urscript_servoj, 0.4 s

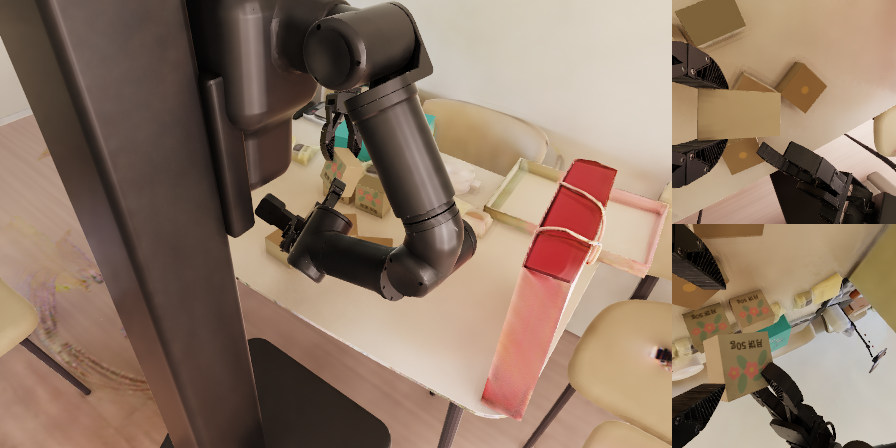R joints 2 -35 82 -107 32 34 -45, 242 26 161, 87 46 -18, 38 -37 85, 99. L joints -63 33 -83 -91 9 32 -82, 344 65 204, -48 -24 -84, -84 41 36, 51. Camera -519 -587 905, 61 47 -65, 61 -79 0
servoj([0.0278, -0.6159, 1.4241, -1.8654, 0.5518, 0.5849, -0.7829]) # right
rq_move(14) # right
servoj([-1.0931, 0.5827, -1.4531, -1.5906, 0.1610, 0.5633, -1.4375]) # left
rq_move(132) # left

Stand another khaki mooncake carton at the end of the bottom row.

servoj([0.0711, -0.6456, 1.3592, -1.9398, 0.4003, 0.5458, -0.7376]) # right
rq_move(15) # right
servoj([-1.1061, 0.5326, -1.3503, -1.5738, 0.2304, 0.6771, -1.3734]) # left
rq_move(138) # left
